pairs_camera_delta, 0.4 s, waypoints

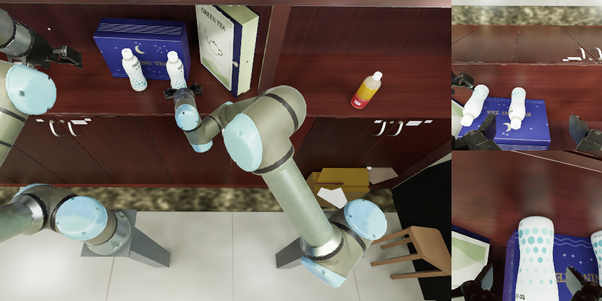R -185 -276 1106, -20 -56 80, -98 20 -10, 88. L -454 -241 734, 1 1 100, -100 0 1, 87. Camera 947, 1 -48 -88

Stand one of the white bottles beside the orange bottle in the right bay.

R: position x=-19 y=+14 z=+20 rotation rx=+0.9 ry=-0.5 rz=+0.1
